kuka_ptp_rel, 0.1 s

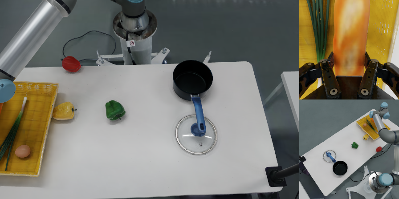R joints 85 -140 -52 -77 90 -31, 798 -200 82, 0 1 -100, 44 -90 0, 58. Camera 821 528 1009, -40 -21 -89, -47 88 0

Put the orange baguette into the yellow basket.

PTP_REL {A1 0.01, A2 -0.18, A3 -0.28, A4 0.46, A5 0.00, A6 0.01}
GRIP(17.5)
